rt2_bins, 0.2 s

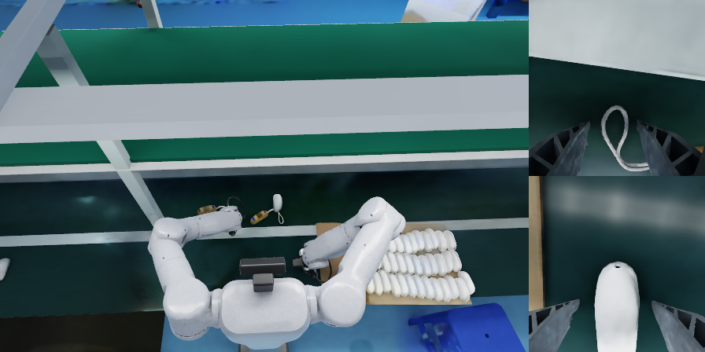R 271 -199 18, 21 3 -98, -14 99 0, 59. L 517 145 5, 47 8 -88, -17 99 0, 40. Camera -173 9 1390, 55 -3 -83, -4 -100 0

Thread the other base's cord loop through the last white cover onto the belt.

0 127 128 128 128 129 129 195 128 128 128 128 129 126 255
